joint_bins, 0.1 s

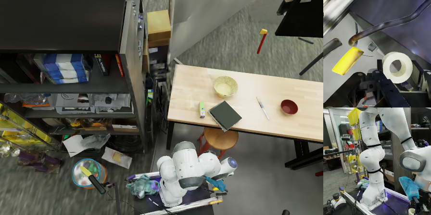R joints -72 -5 -21 -163 -15 144 -35, -36 -293 -17, -14 24 -96, 72 69 7, 45. Camera -170 107 1564, 44 -9 -89, -17 -98 1

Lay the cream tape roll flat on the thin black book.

128 128 128 128 128 128 128 13
